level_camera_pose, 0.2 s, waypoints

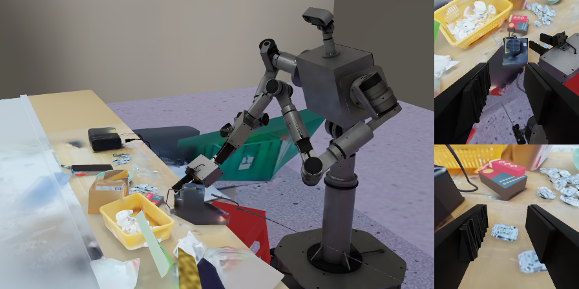R -141 803 1695, -76 50 -42, -48 0 87, 44. L 12 614 1564, -56 82 5, 9 0 100, 38. Camera 831, 0 34 94, 100 0 0
R465701674424550458452500587044 L503653641444582505509500600038

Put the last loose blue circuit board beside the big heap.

R465703674425550457450501587043 L503653641443582506510500599037
